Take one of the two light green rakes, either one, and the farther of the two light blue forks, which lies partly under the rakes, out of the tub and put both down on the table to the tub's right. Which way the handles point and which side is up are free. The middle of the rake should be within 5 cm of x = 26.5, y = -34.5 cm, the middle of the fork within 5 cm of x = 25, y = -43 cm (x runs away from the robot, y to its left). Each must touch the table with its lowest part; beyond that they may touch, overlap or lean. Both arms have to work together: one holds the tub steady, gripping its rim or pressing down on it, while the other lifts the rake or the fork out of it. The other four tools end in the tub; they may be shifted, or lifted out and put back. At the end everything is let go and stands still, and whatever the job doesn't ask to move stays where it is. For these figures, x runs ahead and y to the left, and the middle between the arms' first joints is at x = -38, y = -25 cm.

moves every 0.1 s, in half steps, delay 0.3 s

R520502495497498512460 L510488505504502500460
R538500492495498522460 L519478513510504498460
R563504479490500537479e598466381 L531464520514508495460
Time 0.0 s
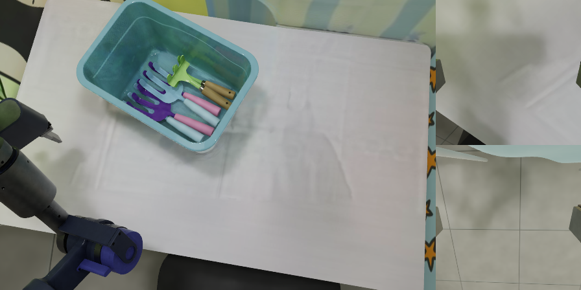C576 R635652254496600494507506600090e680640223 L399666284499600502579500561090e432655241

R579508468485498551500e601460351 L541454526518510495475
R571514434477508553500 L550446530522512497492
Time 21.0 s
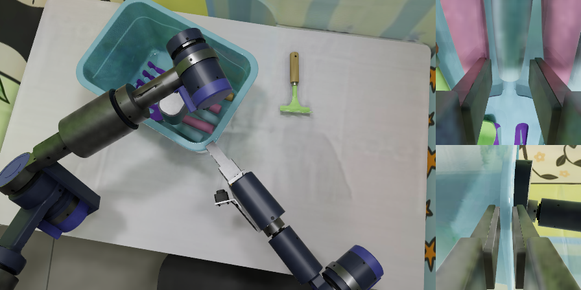C576 R492647283440509580495400507008e595674161 L476686317487599506450499413025e417630266

L498504500
hold
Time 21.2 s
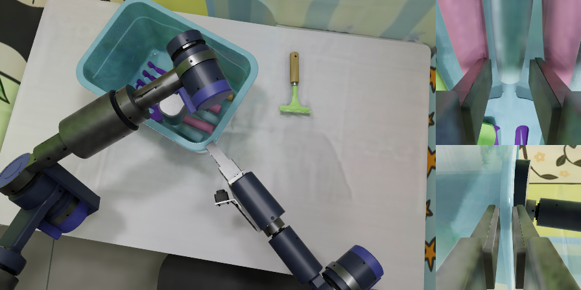C576 R492647283440509580495400507008e595674161 L476687317487599506450499414025e416631266

hold
hold
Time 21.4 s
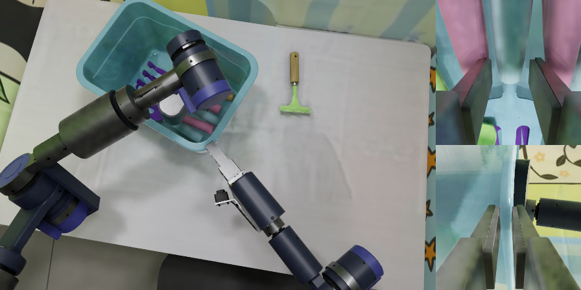C576 R492647283440509580495400507008e595674161 L476687318487599506449499414025e416631266

L498502498498500502493
L498504498496500502493
L494504498
L496504498496500502500
L498504500
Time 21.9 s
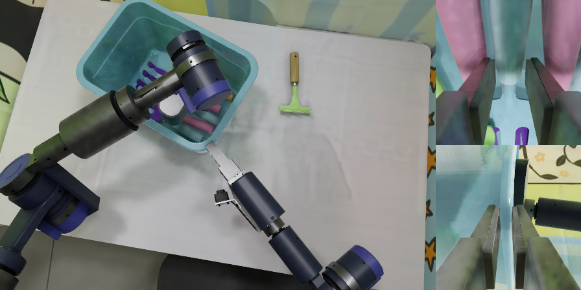C576 R492647283440509580495400507008e595674161 L476687317487599506450499414020e416631266

L500504500
hold
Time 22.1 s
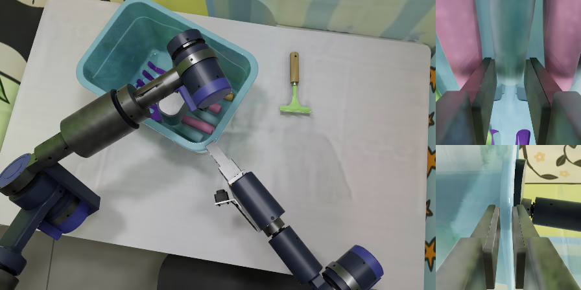C576 R492647283440509580495400507008e595674161 L475688317486599505450497413018e417631266

hold
hold
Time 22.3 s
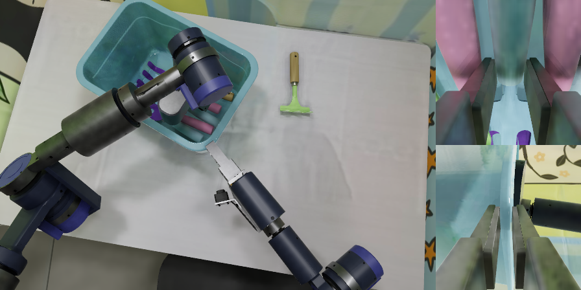C576 R492647283440509580495400507008e595674161 L475689317485599504450496413018e417630266

hold
L500500500500500500481
L500500500500500500481
L500500500500500500484
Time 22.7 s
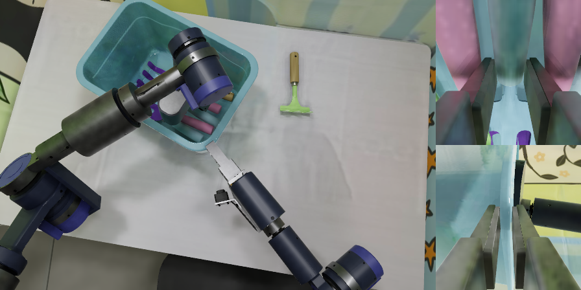C576 R492647283440509580495400507008e595674161 L475689317485599504450496413018e417630266

L500500500500500500484
L500500500500500500484
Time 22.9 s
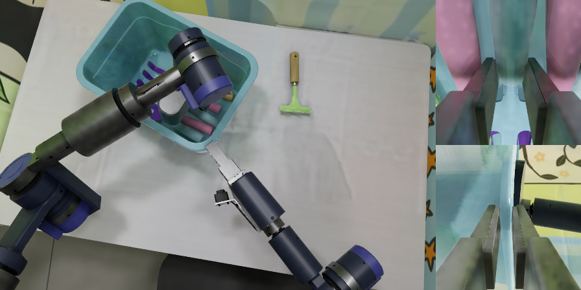C576 R492647283440509580495400507008e595674161 L475689317485599504450496413016e417630266

L500488500
L500476500
L500460500
L500448500
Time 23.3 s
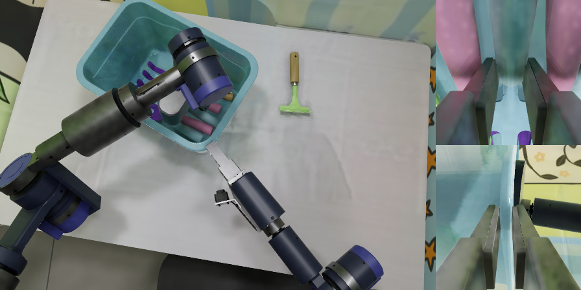C576 R492647283440509580495400507008e595674161 L475689317485599503450496413016e417630266

L500418502
L500392502500504500490
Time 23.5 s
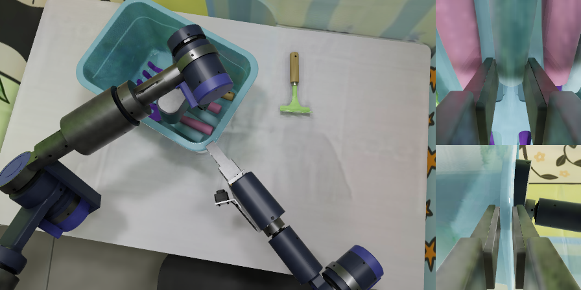C576 R492647283440509580495400507008e595674161 L474686317485599503450495414016e417629267

L502382504
L502382502502504500490e525452519
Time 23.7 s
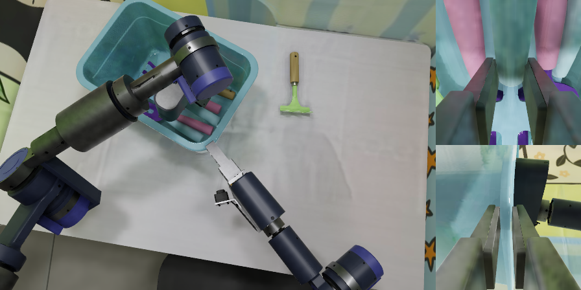C576 R492647283440509580495400507008e595674161 L474679317485599503450495414016e418626268

L504380502502506500490e529450517
L506382500500506498490
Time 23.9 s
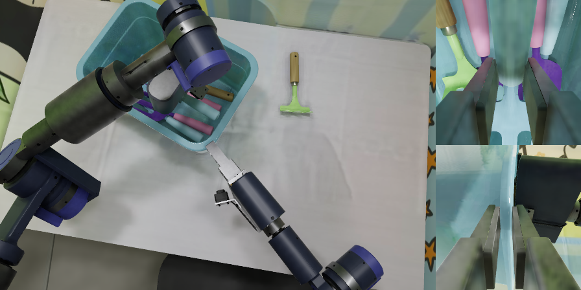C576 R492647283440509580495400507008e595674161 L474667317485599503449495414016e419621271

L516398493500506498490
L523416487500508500490
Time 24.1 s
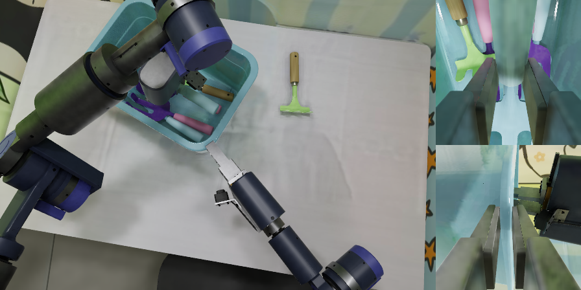C576 R492647283440509580495400507008e595674161 L475654317485599504447495415016e422615273

L516456491
L504488500
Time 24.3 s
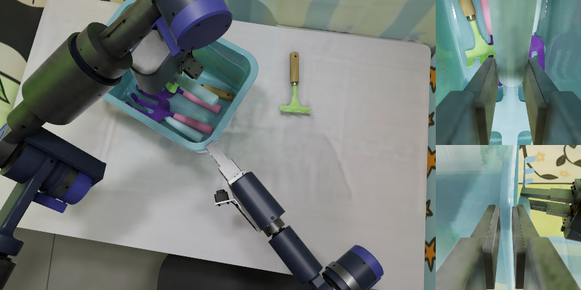C576 R492647283440509580495400507008e595674161 L476642317486599504445496416016e425609275

hold
hold
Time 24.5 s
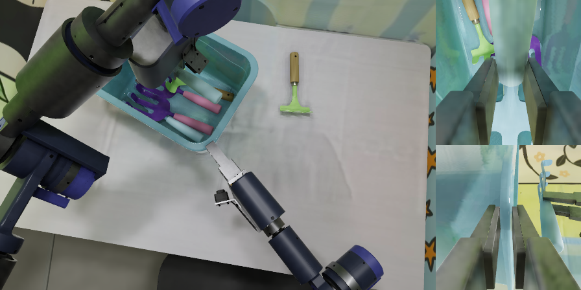C576 R492647283440509580495400507008e595674161 L477635316486599504443495418016e427605275

hold
R500500500500500500532 L530500503504506496490
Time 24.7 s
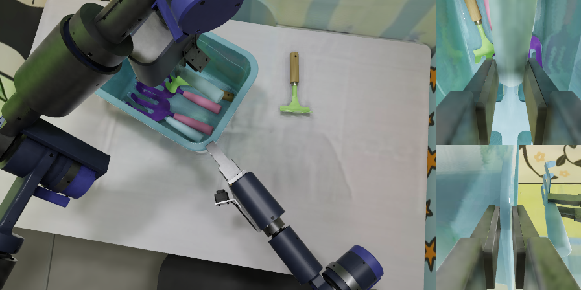C576 R492647283440509580495400507008e595674161 L478633316486599505443496418016e428604276

R500500500500500500532 L560500505506514492490
R500500500500500500518 L594498505509524488490
L619498508511530485490
R511498485 L627498508511532485490
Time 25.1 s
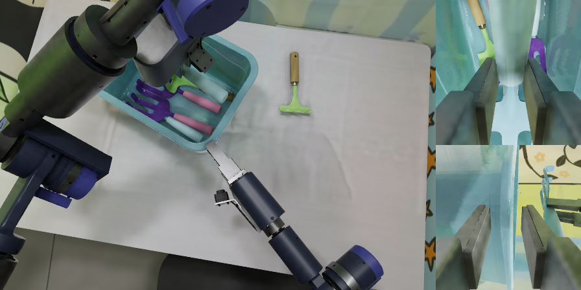C576 R492647283440509580495400507021e595674161 L480634316487599506441497419016e428604275

R521496471e529506487 L627496508511532485490
R524504467e537506480 L625496508511532483490
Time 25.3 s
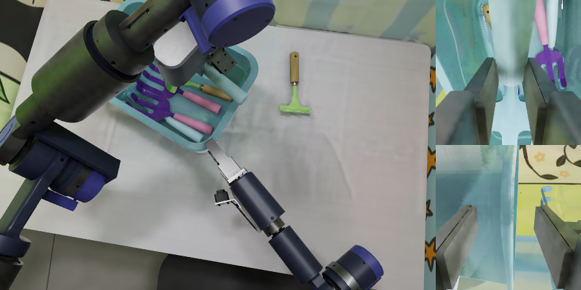C576 R492647283440509580495400507039e595674161 L494634317494599511432504427016e434602274

R526512465 L625498508511530483490
R522522469 L625508508511530485490
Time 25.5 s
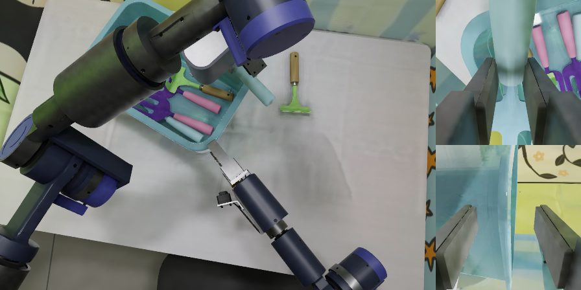C576 R494646282441509580495400507039e597674160 L508634318501599515424511436016e439600273

R519528475 L625516508511530485490
R511518487 L614540506511528485490
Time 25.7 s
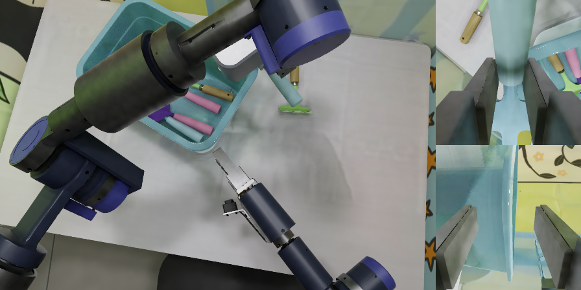C576 R497647278441509580495400507039e601675158 L521633319510598519417519447016e445598271

R504506498 L604562505509528486490
L578590502507522490490
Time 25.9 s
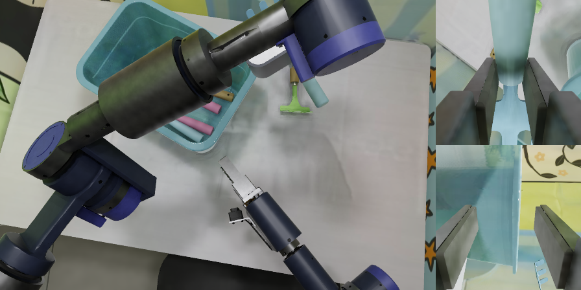C576 R498649275441509580494400507039e603675155 L532634320516597521414524455016e449597269

L558606501506514492490
L540620500504512494490
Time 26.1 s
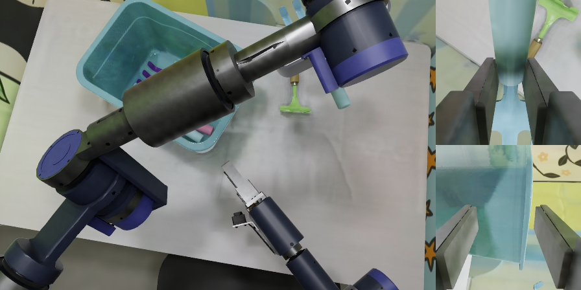C576 R500652274441509580494400507039e605674152 L547639321526594523410532469016e455598266

L528624499502510496490e501546482
L522620499502506498490e505538482
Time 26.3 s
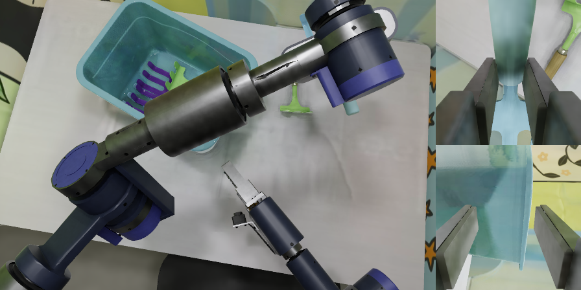C576 R500652274441509580494400507039e605674152 L555649321531592524410537477016e457602263

L518610501502506498490
L510580498
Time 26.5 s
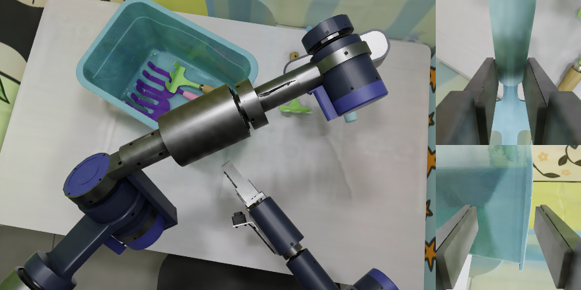C576 R500652274441509580494400507039e605674152 L559662321534591524410539482016e458608260

L502550498
L502528500
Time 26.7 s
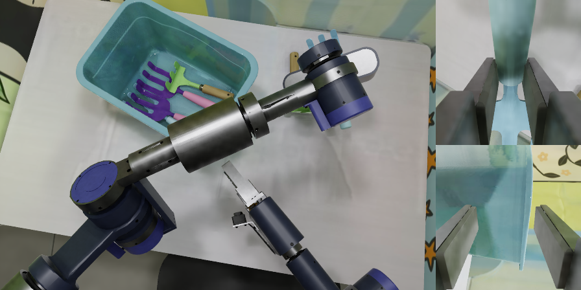C576 R500652274441509580494400507039e605675152 L561672322535591524410539483016e458611259

L502518498
L500508498e492498506
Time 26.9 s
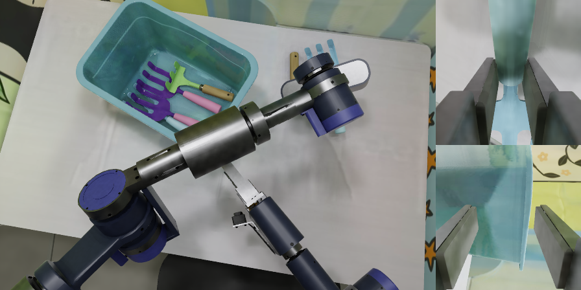C576 R500652274441509580494400507039e605675152 L562683322536590523409540485016e460614256

Re506502508 Le492496508
Re506502508
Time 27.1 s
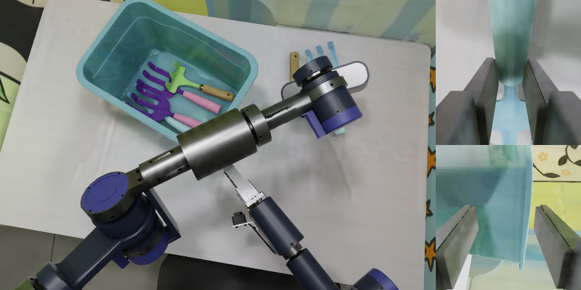C576 R500652274441509580494400507039e605675152 L562685322536590523410540485016e460614255

hold
hold
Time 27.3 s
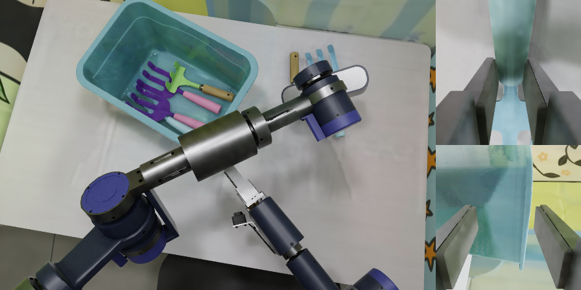C576 R500651274441509580494400507039e606675152 L562687321536591523409540485016e460614255

hold
L500500500500500498524
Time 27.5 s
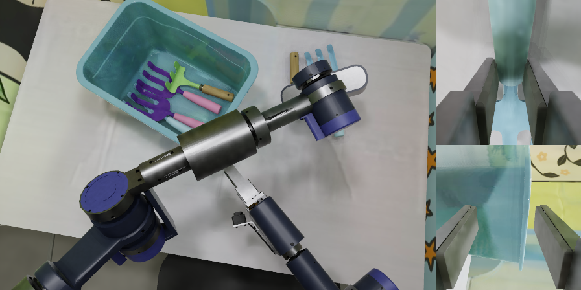C576 R500651274441509580495400507039e606675153 L562687321536591523409540485016e460614256

L500498500500500498524
L494486500500500500513
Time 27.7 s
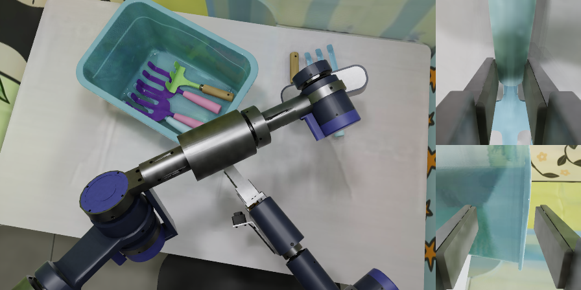C576 R500651274441509580494400507039e606675153 L562687321536591523409540485016e460614256

L492478494
L481452489
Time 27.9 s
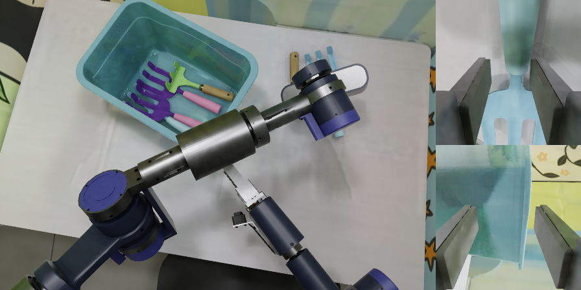C576 R500651274441509580494400507039e606675153 L562686321537590523410540486026e460614256

L473428483e446486543
L469416486e446474543
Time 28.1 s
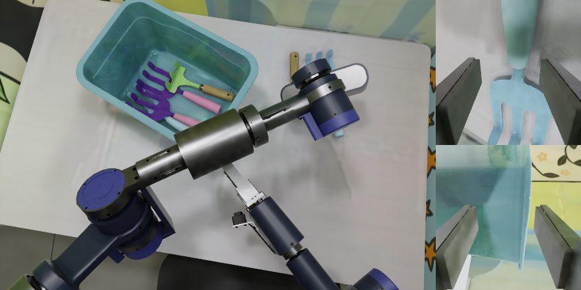C576 R500651274441509580494400507039e606675153 L562684321537590523410540486039e458615257

L469410486
L475426489
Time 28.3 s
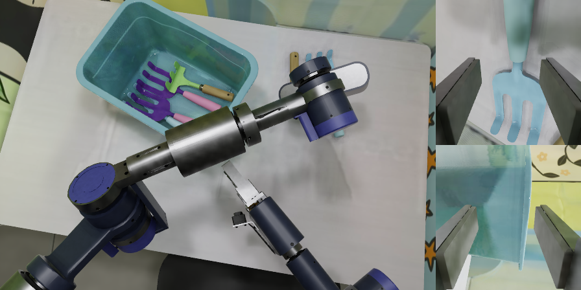C576 R500651274441509580494400507039e606675153 L560678319537590523410540485039e454614260

L480440491
L490468495
